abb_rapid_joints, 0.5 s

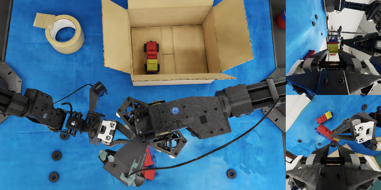R joints 14 21 -18 0 83 -40, -114 -11 185, -2 6 -100, 59 81 4, 27. L joints -19 14 48 -7 -58 -89, -140 13 145, -23 -97 -8, 2 -8 100, 31. Camera -162 14 789, 21 -2 -98, 2 -100 2
T_ROB_R: MoveAbsJ [14.3,21.1,-18.1,0.0,83.4,-39.8], vmax, fine, tool0;
T_ROB_R: g_MoveTo 26.9;
T_ROB_L: MoveAbsJ [-19.3,14.0,47.8,-7.4,-57.8,-89.0], vmax, fine, tool0;
T_ROB_L: g_MoveTo 31.0;

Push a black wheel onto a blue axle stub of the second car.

T_ROB_R: MoveAbsJ [14.3,21.6,-16.1,0.0,80.9,-39.8], vmax, fine, tool0;
T_ROB_R: g_MoveTo 16.4;
T_ROB_L: g_MoveTo 17.4;
